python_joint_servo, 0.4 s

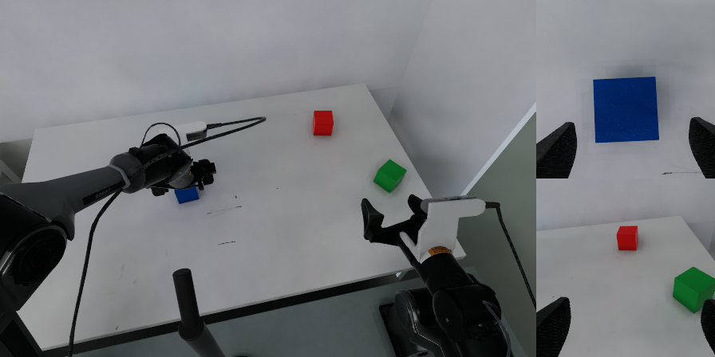R joints -3 5 -2 4 21 1, 177 -295 161, 96 1 -30, -3 -99 -12, 94. L joints -39 107 -70 24 39 -59, 369 87 74, 42 4 -91, 9 -100 0, 82. Camera -107 -14 700, 58 -11 -81, -19 -98 -1
right.servo_j([-0.048, 0.084, -0.038, 0.077, 0.364, 0.010])
right.gripper.move(0.094)
left.servo_j([-0.676, 1.860, -1.226, 0.424, 0.672, -1.030])
left.gripper.move(0.082)

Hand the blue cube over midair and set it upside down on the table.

right.servo_j([-0.023, 0.270, -0.224, 0.279, 0.475, 0.143])
left.servo_j([-0.641, 1.988, -1.233, 0.480, 0.557, -1.079])
left.gripper.move(0.030)
